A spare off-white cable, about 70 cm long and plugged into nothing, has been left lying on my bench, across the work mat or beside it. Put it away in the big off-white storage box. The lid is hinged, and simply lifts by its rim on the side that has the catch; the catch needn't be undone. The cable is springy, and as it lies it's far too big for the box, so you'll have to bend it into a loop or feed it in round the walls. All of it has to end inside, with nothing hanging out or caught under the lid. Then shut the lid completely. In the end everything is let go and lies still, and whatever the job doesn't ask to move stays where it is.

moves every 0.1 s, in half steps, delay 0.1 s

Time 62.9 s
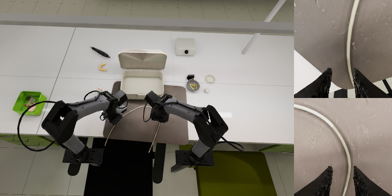C562 R519735333499600509598503478033 L450736331496599491580498440034

R518510449483500495500 L534490533518496488500
R517508451483500495500 L534488535518496488500
R517508451483500495500 L532488534518496488500
R517504457484500496500 L525488529514498491500
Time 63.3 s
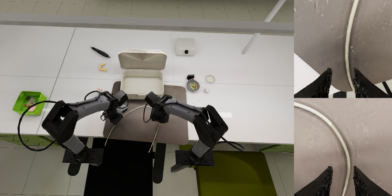C562 R520736331500600507598502478033 L452736333498600494581498441034

R515500467487502495500 L518488524512498492500
R513496477491502496500 L513488516509500495500
R510498487494500498500 L510488513506500496500
R507498492 L507488509
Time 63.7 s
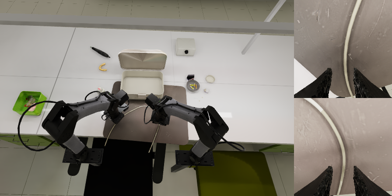C562 R521736327501600502597500478033 L454736335500600497581498442034

R503500497 L502490505
L499494502
L498494499
L498496499
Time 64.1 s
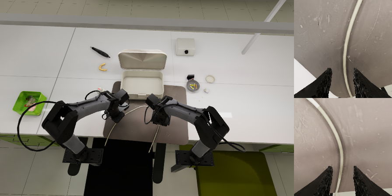C562 R522736327501600501597499478033 L455735335501600498581498442034

hold
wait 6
R499512502500496500500 L500512496
R499524502500492500500 L502524494
R497532503500492500500 L502530494
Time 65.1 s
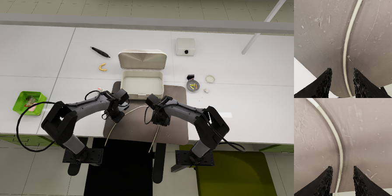C562 R522737326502600501598499479033 L455735336502600499581498441034

R493534506502492501500 L503538493
R492532510502494501500 L497542490
R493530508 L495544490
R491524507 L493542491494498504500
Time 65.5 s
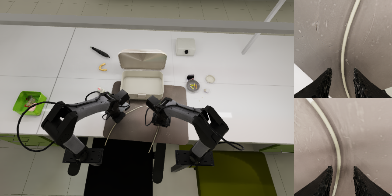C562 R522740326502600501598499481033 L457736336504600501581497441034

R491522507 L492544488494498504500
R493522508 L490544487493498506500
R493522506 L490544487493498506500
R494522504 L492542488493498506500
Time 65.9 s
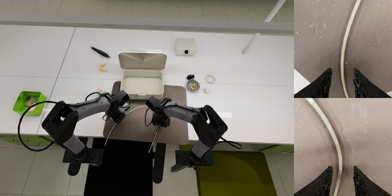C562 R522741326501600501598499481033 L457737336504600501581497441034

R494522504 L490542487493498506500
R494522504 L490542487493498506500
R494522504 L488542487493500506500
R494518504 L488540487493500506500
